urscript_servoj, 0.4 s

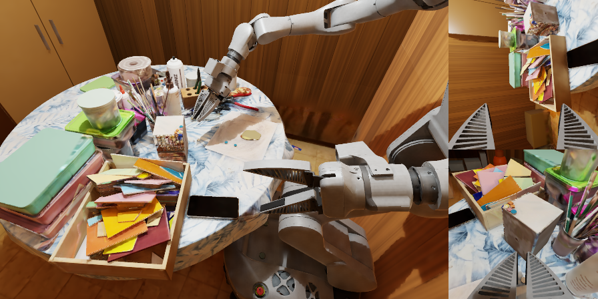R joints -38 -54 -41 -91 29 -29 41, 622 -146 131, 42 60 -69, 86 -51 8, 14. L joints 155 77 -10 -167 44 71 13, 367 255 289, 94 0 -33, -33 2 -94, 119. Camera 373 533 668, 15 -69 -70, -98 -21 0
servoj([-0.6628, -0.9368, -0.7221, -1.5892, 0.5044, -0.5141, 0.7234]) # right
rq_move(225) # right
servoj([2.6997, 1.3405, -0.1662, -2.9192, 0.7720, 1.2327, 0.2281]) # left
rq_move(3) # left

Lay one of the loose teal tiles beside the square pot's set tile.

servoj([-0.9576, -0.8187, -0.6368, -1.3297, 0.5821, -0.0462, 0.5209]) # right
rq_move(205) # right
